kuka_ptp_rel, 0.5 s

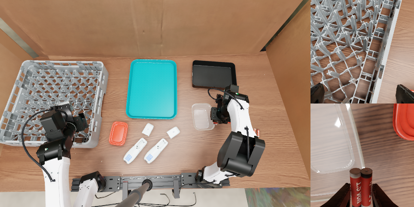R joints -18 102 73 -66 -1 -8, 288 -355 87, -4 0 -100, -19 -98 1, 19. L joints 16 57 54 -43 1 1, 286 325 227, 65 16 -74, 23 -97 -1, 72. Camera 54 -33 945, 37 0 -93, -4 -100 -1

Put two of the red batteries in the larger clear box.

R: PTP_REL {A1 5.12, A2 0.69, A3 0.89, A4 -0.65, A5 0.11, A6 5.86}
R: GRIP(0.0)
L: GRIP(72.1)
